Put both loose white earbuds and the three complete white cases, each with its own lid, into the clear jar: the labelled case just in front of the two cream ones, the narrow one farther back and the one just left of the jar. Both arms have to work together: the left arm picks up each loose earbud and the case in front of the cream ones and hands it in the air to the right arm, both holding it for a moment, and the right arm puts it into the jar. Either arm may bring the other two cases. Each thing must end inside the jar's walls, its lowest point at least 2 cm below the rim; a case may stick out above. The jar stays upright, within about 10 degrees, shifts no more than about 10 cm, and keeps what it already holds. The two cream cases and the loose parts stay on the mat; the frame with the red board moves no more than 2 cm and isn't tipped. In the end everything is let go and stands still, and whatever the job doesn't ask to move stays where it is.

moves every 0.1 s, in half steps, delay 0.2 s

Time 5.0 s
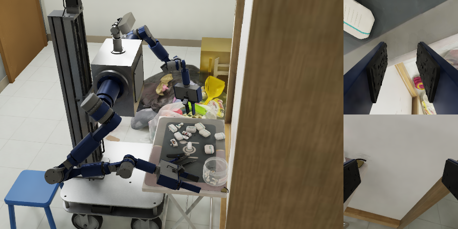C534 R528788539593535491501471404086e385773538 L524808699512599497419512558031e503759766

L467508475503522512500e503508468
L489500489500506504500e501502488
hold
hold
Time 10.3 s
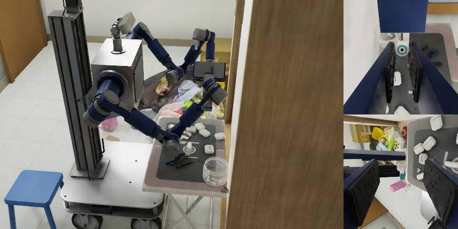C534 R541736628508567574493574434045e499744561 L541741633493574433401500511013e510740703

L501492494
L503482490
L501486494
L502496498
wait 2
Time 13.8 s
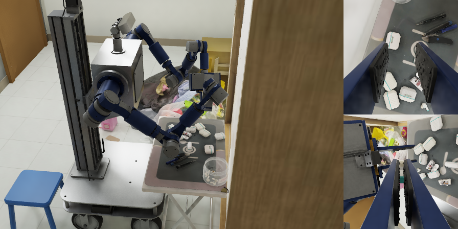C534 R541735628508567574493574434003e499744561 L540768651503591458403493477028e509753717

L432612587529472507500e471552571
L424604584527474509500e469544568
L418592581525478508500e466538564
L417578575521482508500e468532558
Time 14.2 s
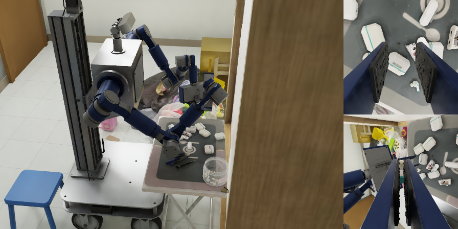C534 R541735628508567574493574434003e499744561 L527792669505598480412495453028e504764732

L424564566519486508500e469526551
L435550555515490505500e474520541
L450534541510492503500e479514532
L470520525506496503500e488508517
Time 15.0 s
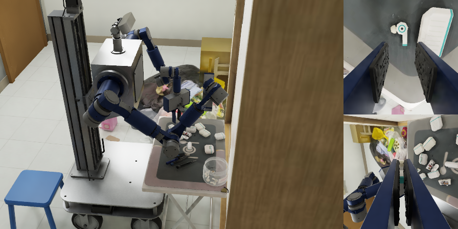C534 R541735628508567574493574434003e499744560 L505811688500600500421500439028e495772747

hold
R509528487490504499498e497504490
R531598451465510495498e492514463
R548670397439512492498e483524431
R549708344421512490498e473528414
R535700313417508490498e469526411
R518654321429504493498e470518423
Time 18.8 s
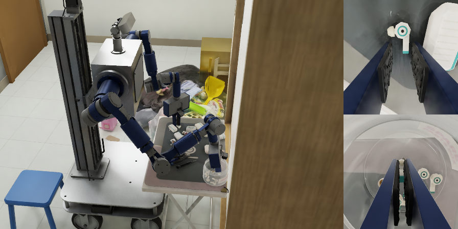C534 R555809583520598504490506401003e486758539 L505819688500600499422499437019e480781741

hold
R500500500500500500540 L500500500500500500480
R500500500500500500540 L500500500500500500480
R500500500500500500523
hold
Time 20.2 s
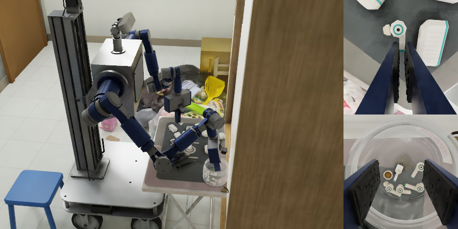C534 R553801583520598505490507401044e488755539 L508810684501600493418497443004e484779737

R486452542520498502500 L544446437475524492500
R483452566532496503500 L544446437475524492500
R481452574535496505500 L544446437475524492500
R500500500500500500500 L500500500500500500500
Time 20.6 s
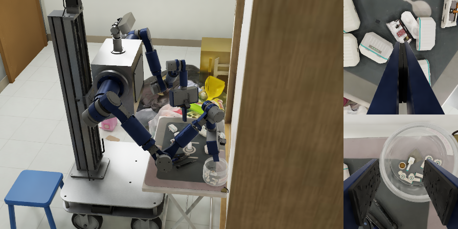C534 R551791587520597513491515402044e490753539 L516799672504597476409493458000e489776731

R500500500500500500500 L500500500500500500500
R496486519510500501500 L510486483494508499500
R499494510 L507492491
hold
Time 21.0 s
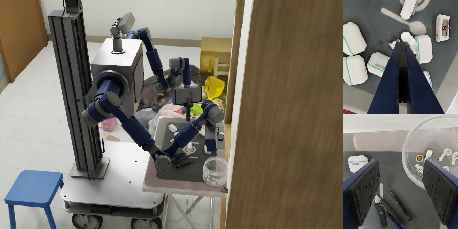C534 R549787594517596524491525404044e490754540 L520795666503595469406492467000e492774730

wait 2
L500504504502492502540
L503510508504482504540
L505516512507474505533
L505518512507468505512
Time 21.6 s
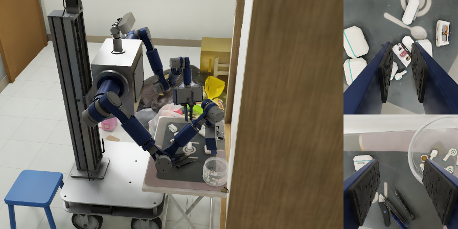C534 R549785596518595526492528404044e490754541 L521794665505595468407492463029e492773729

L505518512509466507500
L505518514509466507500
L505518514509466507500
L503520514509468507500
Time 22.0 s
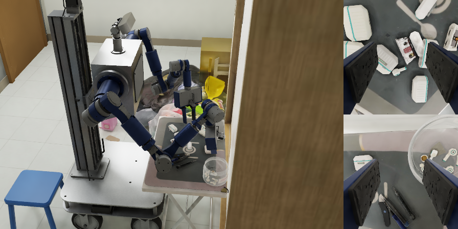C534 R549785596518595526492528404044e490754541 L523798668507597475420491441051e490775726

L505518512509468507500
L505518512509466507500
L505518512509466505500
L505518514509466507500
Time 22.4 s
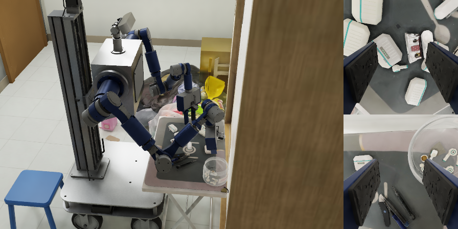C534 R549785596518595526492528404044e490754541 L524802671507598484438491422051e487775723

L503518514509466507500
L503518512509468505500
L503510506504482504500
L503508506502486504500
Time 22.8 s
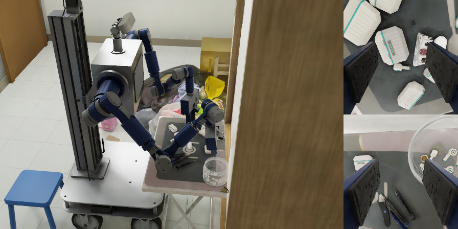C534 R549785596518595526492528404044e490754541 L525806674505600492461495408051e485775719

L503510508504482504500
L503508506504484504500
L503508506504486504500
L500504502502492502500
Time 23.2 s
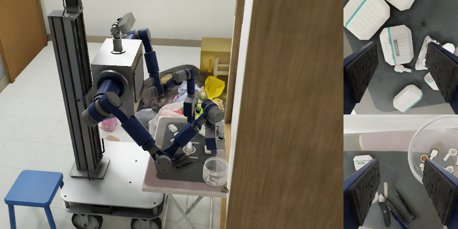C534 R549785596518595526492528404044e490754541 L525808675503600496474497404051e484775717

L500504502502492502500
L503508506502486502500
L503508506502486502500
L500504502502494502500
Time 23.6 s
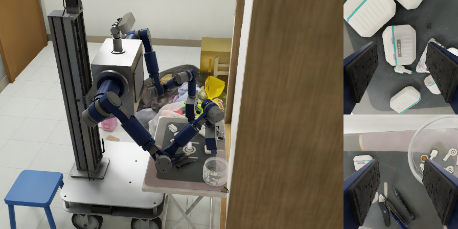C534 R549785596518595526492528404044e490754541 L526809676501600498482498402051e484775716

hold
hold
hold
L500512500
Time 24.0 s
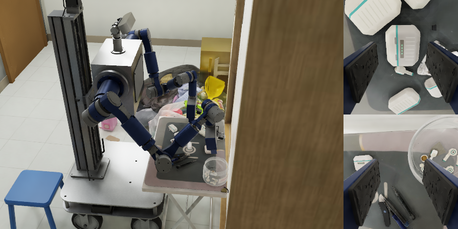C534 R549785596518595526492528404044e490754541 L526810677500600499487499401051e484775715

L500522498500498500500
L500520498
L500518500
L500516500
L500512500
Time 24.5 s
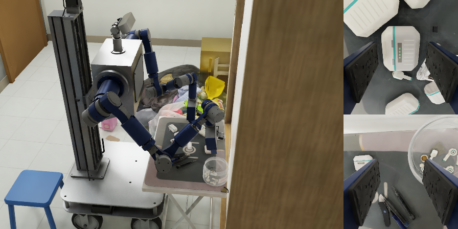C534 R549785596518595526492528404044e490754541 L526814676500600499488499401051e483776716

L500510500
L500510500
L500510500
L500508500
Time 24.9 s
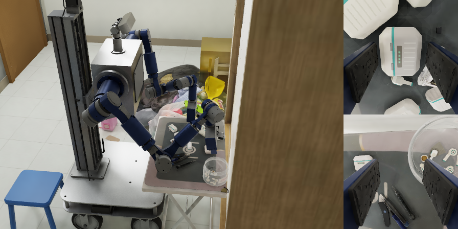C534 R549785596518595526492528404044e490754541 L526816676500600499488499401051e482777717

L500504502
L500502502
hold
hold
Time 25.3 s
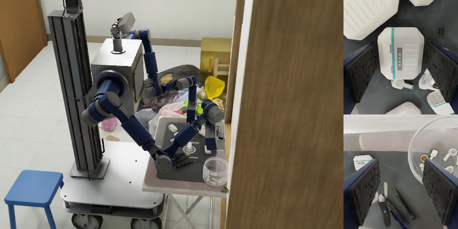C534 R549785596518595526492528404044e490754541 L526818676500600499488499401051e481777717

hold
L500500500500500500460
L500500498500500500460
L500500500500500500460
L500500500500500500460
L502500500500500500460
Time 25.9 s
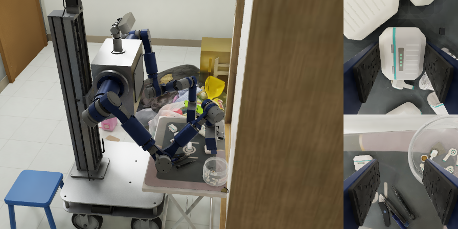C534 R549785596518595526492528404044e490754541 L526818676500600499488499401044e481777717

R496484517506500501500 L502474498
R493470535512498503500 L502450498498504498490
R494468539512498503500 L509444487491516493490
R496468537512498501500 L512448481489528491490
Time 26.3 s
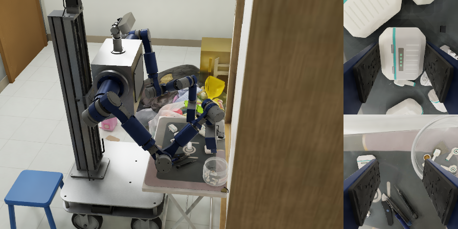C534 R549783598517594529492531405044e490754542 L526815676500600500487500401044e482776717

R495470535512498501500 L514452478487532489490
R493470533512498503500 L514452478487532489490
R493470535512498503500 L514454478487532489490
R495472535510500501500 L516454476485532487490
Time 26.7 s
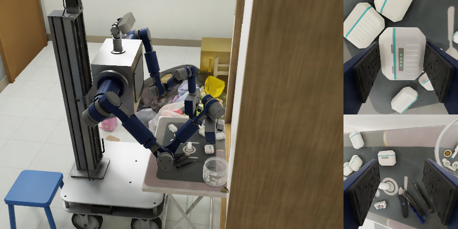C534 R547777606516591538493540408044e492753546 L528803672506599490467492406044e486774717

R495472533510498501500 L516452476485530487490
R493472533512498501500 L514452478487530489490
R495472533512500503500 L514454478487532489490
R495472533510498503500 L514454476485532489490
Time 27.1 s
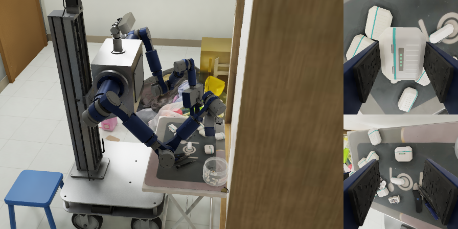C534 R546770613514588546493547412044e493752550 L531793667510597477444487419044e491771719

R493472533510498501500 L514452476485532489490
R493472533512498501500 L514452478487532487490
R495472533512498501500 L514452478487532487490
R495472533512500501500 L514454476487532489490
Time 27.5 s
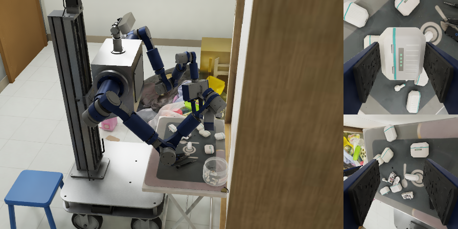C534 R545765620512584553493554416044e494751554 L534783662511593464424484437044e496768720

R495472533512498503500 L514452476485532489490
R495472533510498503500 L514452478485532489490
R495472533510500501500 L514452478487532489490
R493470533512498501500 L514452476487532489490
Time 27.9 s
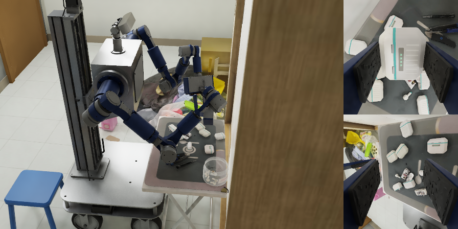C534 R544759627510579561493561421044e495751558 L537773657508587451409486461044e501764722

R493470533512498501500 L514452476485532489490
R495472533510498501500 L514452478485532489490e527470513
R495472533510498503500 L514452478487530489490e529468513
R495470533512500503500 L514452478487532487490
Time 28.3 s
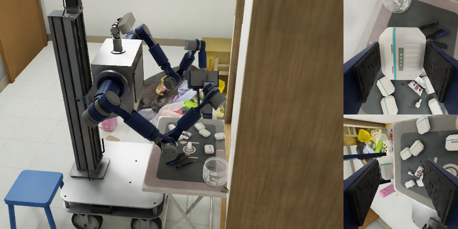C534 R543752634509574567493568427044e495750562 L539762652501581441401491486044e507758723

R495476527510500501500 L510460483489526489490
R496482521508498501500 L509468485491520493490
R499490512 L503482492494510497490
L500494498
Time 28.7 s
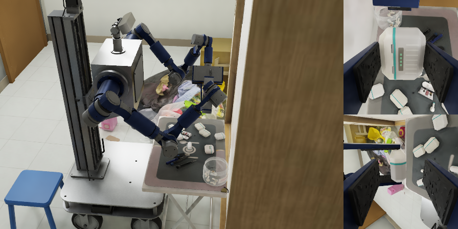C534 R542747640508568573493573432044e496749565 L542754648494575434400499508044e512752724

hold
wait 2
L498486484
L497470470
L496466464
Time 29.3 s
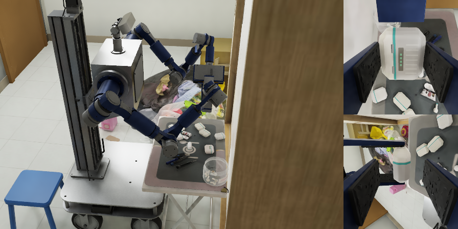C534 R542746641507567574493574433044e496749566 L542752647493574433401500511044e513751724

L497468466
L498482482
L500496496
hold
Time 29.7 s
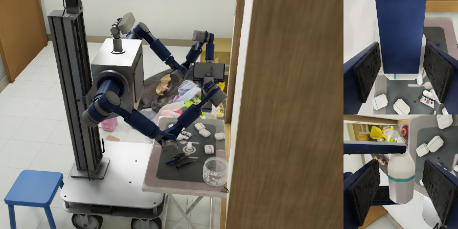C534 R542746641507567574493574433044e496749566 L541745640493574433401500511044e515745719

hold
R500500500500500500460
R500500500500500500460
R500500500500500500480
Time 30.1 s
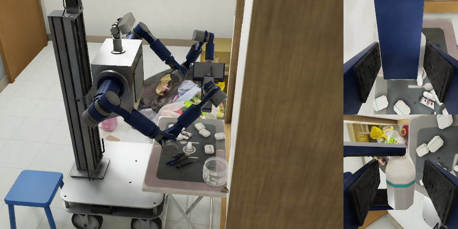C534 R542746641507567574493574433032e496749566 L541745640493574433401500511044e515745718

R500500498500500500481
R500500500500500500481
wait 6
L500498500500500500524
L500498500502500500524
L500500500500500500517
